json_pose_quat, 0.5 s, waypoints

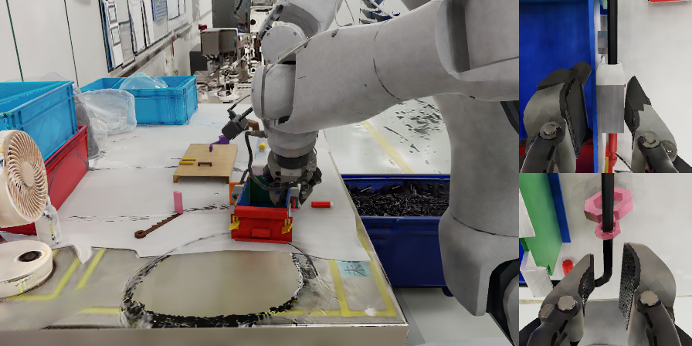R 375 -62 62, -3 1 -100, -16 -99 -1, 18. L 373 59 56, -7 -50 -87, -99 14 0, 22. Camera 447 791 400, -2 -93 -38, -100 2 0
{"right": {"position": [0.375, -0.062, 0.062], "rotation": [0.006, -0.997, 0.079, 0.014], "gripper": 0.018}, "left": {"position": [0.373, 0.059, 0.056], "rotation": [0.196, 0.632, -0.730, 0.171], "gripper": 0.022}}

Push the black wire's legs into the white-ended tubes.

{"right": {"position": [0.376, -0.068, 0.079], "rotation": [0.051, -0.996, 0.078, 0.007], "gripper": 0.024}, "left": {"rotation": [0.195, 0.632, -0.730, 0.170], "gripper": 0.000}}
